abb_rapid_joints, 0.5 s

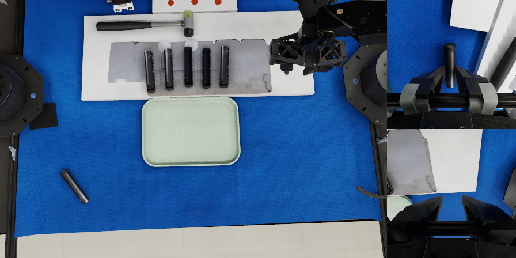R joints -8 -16 47 3 59 85, 22 -236 95, -4 0 -100, -8 -100 1, 36. L joints 41 20 18 -1 52 35, 257 171 21, -1 1 -100, -99 -13 1, 16. Camera -268 10 925, 19 -1 -98, -4 -100 0
T_ROB_R: MoveAbsJ [-7.7,-15.6,46.6,3.0,59.3,84.9], vmax, fine, tool0;
T_ROB_R: g_MoveTo 35.8;
T_ROB_L: MoveAbsJ [40.9,20.3,17.9,-0.7,52.4,34.7], vmax, fine, tool0;
T_ROB_L: g_MoveTo 16.1;

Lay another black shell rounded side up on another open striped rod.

T_ROB_R: g_MoveTo 35.5;
T_ROB_L: MoveAbsJ [34.4,15.2,11.5,0.7,62.2,46.9], vmax, fine, tool0;
T_ROB_L: g_MoveTo 0.0;
